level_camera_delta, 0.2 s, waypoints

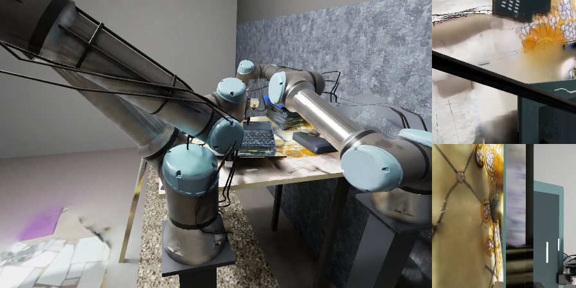R 126 375 1073, -2 42 -91, -1 -91 -42, 24. L 44 396 754, 1 88 47, 3 -47 88, 50. Camera 462, 0 41 91, 100 0 0

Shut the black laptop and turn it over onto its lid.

R500500500500500500476 L500502505500500500501
